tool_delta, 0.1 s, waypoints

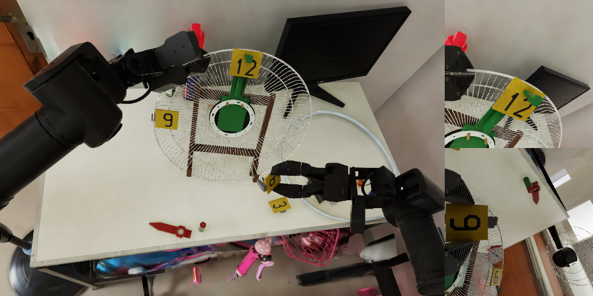R 243 714 301, -88 43 18, -33 -85 40, 53. L 31 530 513, 53 47 70, 43 57 -70, 3. Camera 893, 13 87 47, 99 -14 0

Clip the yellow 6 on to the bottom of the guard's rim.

R501495524521494484459 L497503502499499500497
